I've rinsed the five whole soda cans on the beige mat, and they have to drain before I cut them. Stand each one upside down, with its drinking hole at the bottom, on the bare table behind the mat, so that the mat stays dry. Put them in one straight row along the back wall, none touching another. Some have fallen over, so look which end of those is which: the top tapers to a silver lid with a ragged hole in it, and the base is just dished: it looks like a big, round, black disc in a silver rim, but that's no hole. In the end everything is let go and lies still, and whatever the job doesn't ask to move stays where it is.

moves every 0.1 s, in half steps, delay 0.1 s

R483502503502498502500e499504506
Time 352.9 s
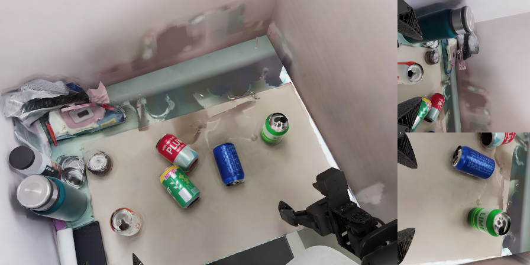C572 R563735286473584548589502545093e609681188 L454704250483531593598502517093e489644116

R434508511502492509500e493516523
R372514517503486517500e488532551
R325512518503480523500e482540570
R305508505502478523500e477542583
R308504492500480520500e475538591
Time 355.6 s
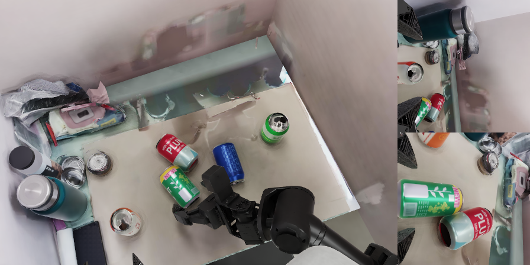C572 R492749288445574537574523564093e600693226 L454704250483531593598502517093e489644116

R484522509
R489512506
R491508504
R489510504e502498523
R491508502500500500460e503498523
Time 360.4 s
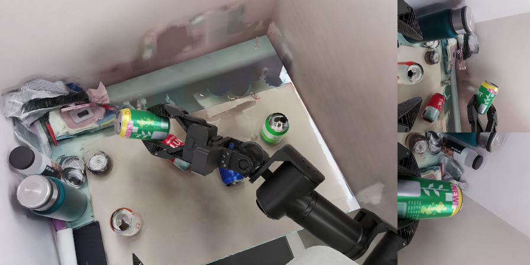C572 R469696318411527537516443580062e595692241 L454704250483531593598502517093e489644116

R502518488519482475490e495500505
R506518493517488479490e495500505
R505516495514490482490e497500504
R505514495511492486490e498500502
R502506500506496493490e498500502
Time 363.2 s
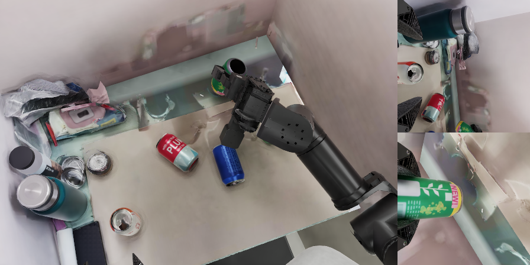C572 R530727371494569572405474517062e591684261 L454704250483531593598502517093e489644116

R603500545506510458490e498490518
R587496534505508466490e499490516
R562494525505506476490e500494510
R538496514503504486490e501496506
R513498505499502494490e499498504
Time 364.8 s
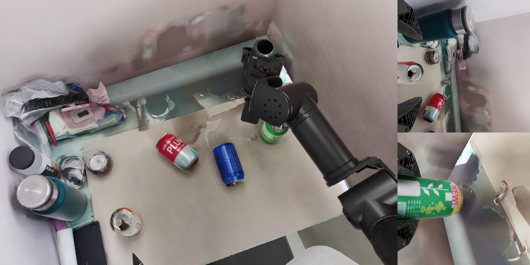C572 R549738391517565574403499523062e583677271 L454704250483531593598502517093e489644116

R500508510e490492508
hold
hold
hold
hold
R500500502500500498518
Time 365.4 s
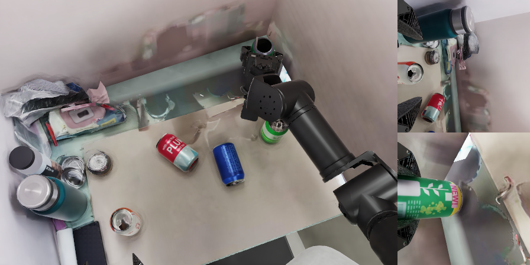C572 R550739393517565574403500523062e580675273 L454704250483531593598502517093e489644116

R500500500500500500518
R498500500500500500516
R500500500500500500508
hold
hold
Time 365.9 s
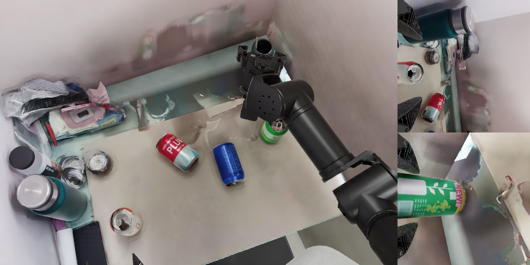C572 R549739393517565574403500523079e581675273 L454704250483531593598502517093e489644116

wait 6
R500480498e508502500
R500436490500502502500e525502499
R495398483e539504498
R493410484504498501500e533502499
R495456493e516502499
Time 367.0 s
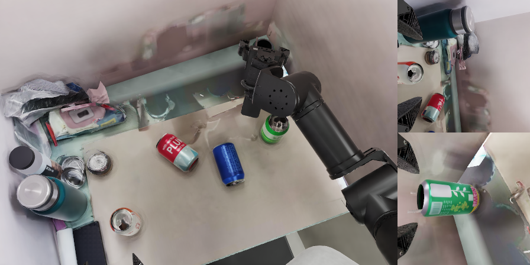C572 R549724390517565574403499523079e585676273 L454704250483531593598502517093e489644116

R499496494
R501504496
hold
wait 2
R483502492498496498500e498498502
R440506472492486498500e491496506
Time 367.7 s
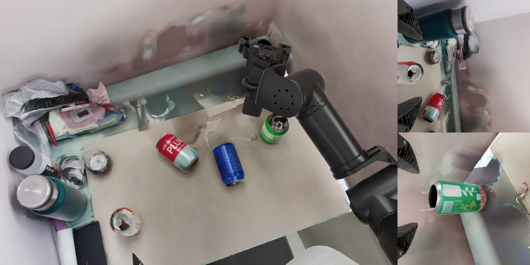C572 R548723389517565574402500522079e586675274 L454704250483531593598502517093e489644116

R383508444486470497500e483490511
R336508414483456494500e476486516
R317514377478446489500e472482519
R321518345477438485500e469478520
R344524323476432479500e472478519
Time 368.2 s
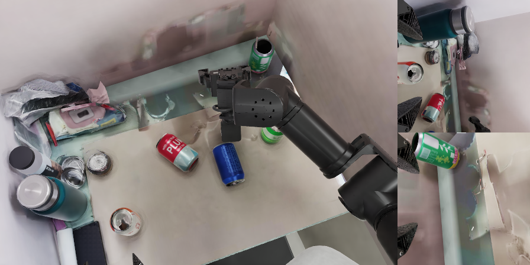C572 R510729362494578562402507482079e581672277 L454704250483531593598502517093e489644116

R379532310477430473500e470476518
R417534314480434469500e474478517
R457534330484440470500e476478516
R484530358487448473500e483482513
R502524398490460478500e488486510
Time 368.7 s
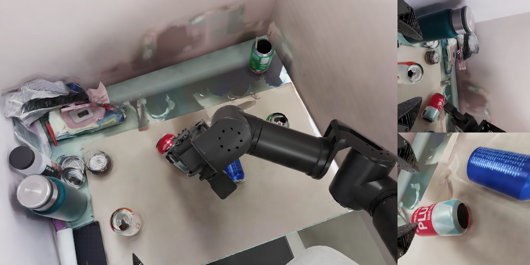C572 R492738316487591539431520430079e576668280 L454704250483531593598502517093e489644116

R506512442497476487500e493490507
R502502480501492496500e497496504
hold
R499498504
R499496504
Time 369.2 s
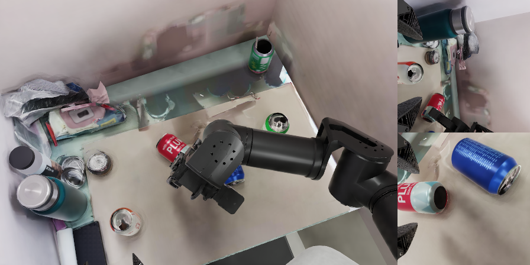C572 R493740308489593536440523423079e574666281 L454704250483531593598502517093e489644116

R499496504
R500498502
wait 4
R497510505500500500513
R496522511500500500513
R498526512500500500511
R496524509500500500505
R496526509
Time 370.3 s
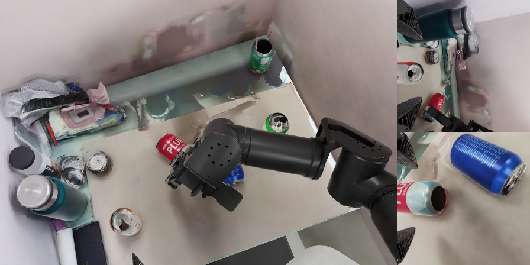C572 R492744310488593536440522423093e573666281 L454704250483531593598502517093e489644116

R496526509
R498526512e488488508
R496526511e488486508
R499524514
R498522510
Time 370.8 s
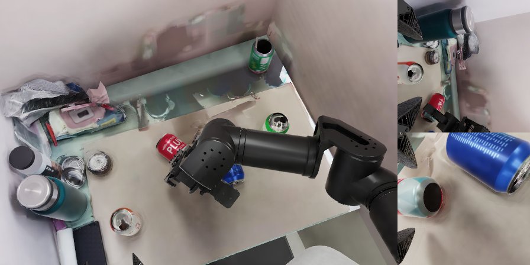C572 R491751313488593536440522423093e572665282 L454704250483531593598502517093e489644116

R496520507
R497512504500500498460
R500502502500500498460
R498498502500500500460
R500500502500500500471
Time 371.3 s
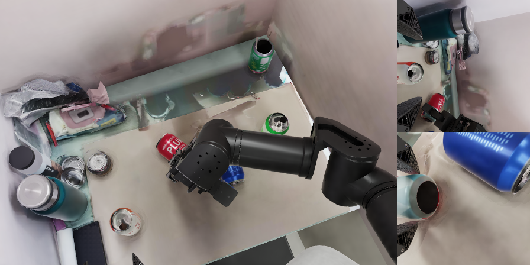C572 R491754314489593536440523423062e570665281 L454704250483531593598502517093e489644116

R500500502500500500483
R500500502500500500483
R500500502500500500483
R500488502
R500476500
R498474500
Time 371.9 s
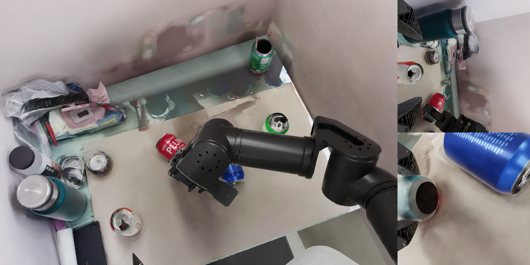C572 R491752314489593536440523423062e570664282 L454704250483531593598502517093e489644116

R498474502
R500472502
R498466502e505482515
R498468502e505480515
R499468504
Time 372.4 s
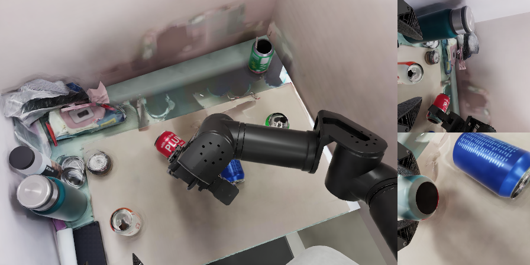C572 R491745314489593536440523423062e571662284 L454704250483531593598502517093e489644116

R500470502
R498468500
R498474502
R498486502
R500494500
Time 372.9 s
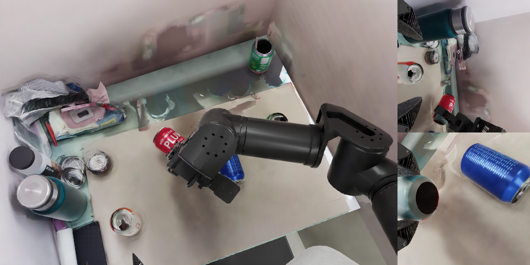C572 R491739314489593536440523423062e572660285 L454704250483531593598502517093e489644116

hold
hold
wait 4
R501496504501508504490
R504494509505516507490
R510494510508524512490
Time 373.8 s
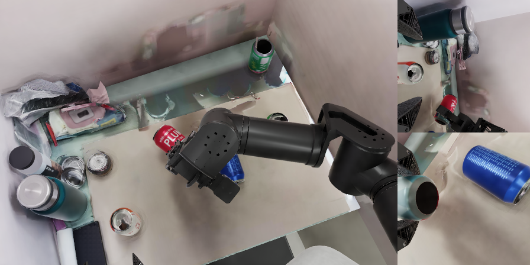C572 R491737315489591539435523427062e574661285 L454704250483531593598502517093e489644116

R511492508509530516490
R513490509509532518490
R511490508509532518490
R512492511508532520490
R513492509508530520490
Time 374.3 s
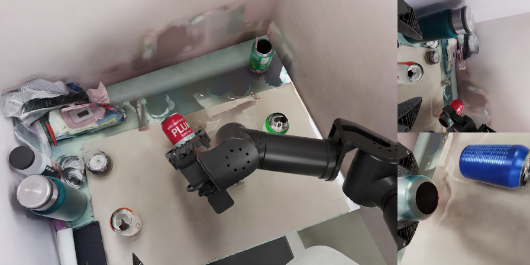C572 R494734320487585551414516452062e583668280 L454704250483531593598502517093e489644116

R514492509508530520490
R511492508508530522490
R512494511507530524490e527522477
R514494511505530524490e525520477
R514494511505528524490
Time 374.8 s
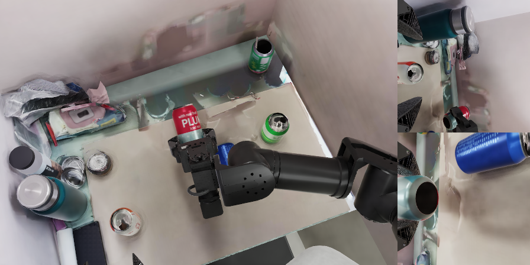C572 R497730325486578562402500479062e590675273 L454704250483531593598502517093e489644116

R512496511507528524490
R512496511507526526490
R513498509505526526490
R514496513505528526490
R512496513505526527490
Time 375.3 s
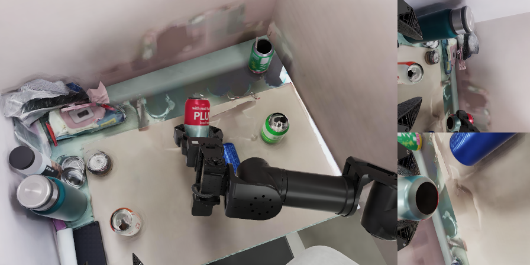C572 R500727329486569571403477504062e593681266 L454704250483531593598502517093e489644116

R510496510504524529490
R512498511504524529490
R510498510504524529490
R512500513504524529490
R513500515504524529490
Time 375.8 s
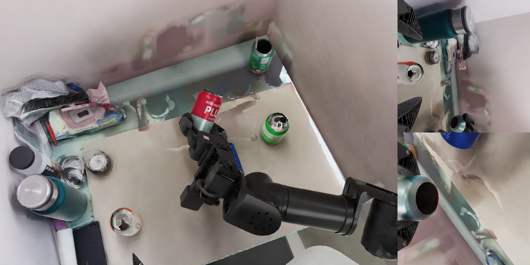C572 R503724334484561578416450522062e594686257 L454704250483531593598502517093e489644116

R515502515504524529490
R514502513504524531490
R514502513502522531490
R513502515502520531490e490510478
R515502517502522531490
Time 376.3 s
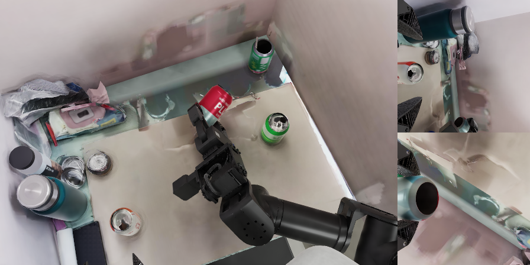C572 R506723339484553583440428535062e591690248 L454704250483531593598502517093e489644116

R513504515502520531490
R514504513501520533490
R517504516501520533490
R515504515501518535490e490504490
R517506518499518535490e495502497
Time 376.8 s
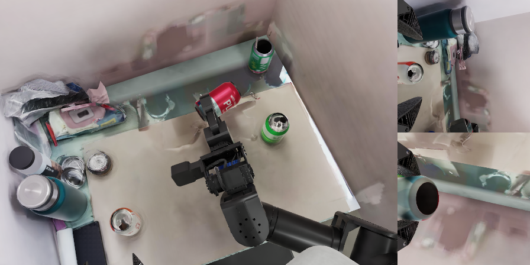C572 R510722344484546587473413541062e587692242 L454704250483531593598502517093e489644116

R512500519501518533490
R512496519501518535490
R515504515499516535490
R519504518499518535490e498502491
R517504518499518536490e501500496
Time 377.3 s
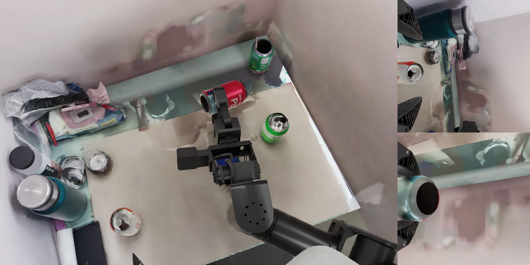C572 R513723349484541590508410542062e584693238 L454704250483531593598502517093e489644116

R512498521501514535490
R516498522499514535490
R521506518497516536490
R520506520498516538490e502502490
R523510519497516536490e509500498
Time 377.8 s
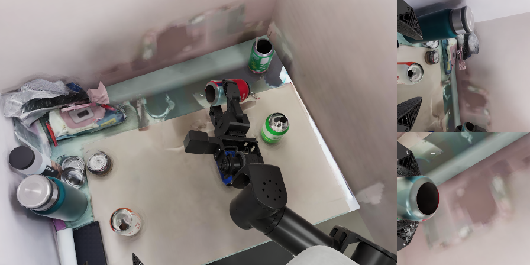C572 R516723354483535592543419539062e583694235 L454704250483531593598502517093e489644116

R522504523497514534490
R518504522497514536490
R522510521497514536490
R525516519495514536490e508500502
R524518521493516535490e514500509
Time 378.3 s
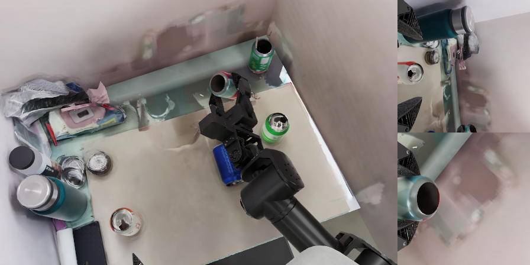C572 R520723360482532593572440535062e582694232 L454704250483531593598502517093e489644116

R522510525495514534490
R519506526497512536490
R522514523493512535490
R525522519491514533490e510498512
R514514513496508522490e523498519
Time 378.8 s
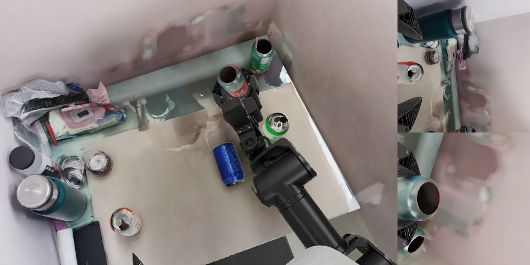C572 R524725366482531594591469527062e582694234 L454704250483531593598502517093e489644116

R509510518497504516490
R504508521496506522490
R509510526495508524490e503496523
R507514526496508518490e512494533
R507514528498506512490
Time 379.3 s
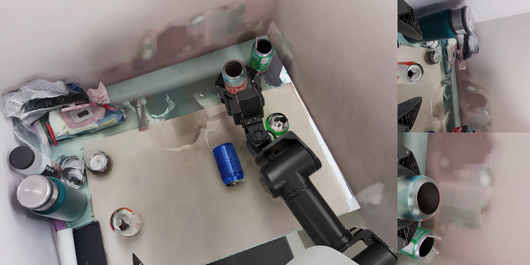C572 R527727372482530594596486522062e584693238 L454704250483531593598502517093e489644116

R499514526495504513490
R501514527495504513490
R501510525498504512490e511490535
R501510516498504510490e523490535
R499510516
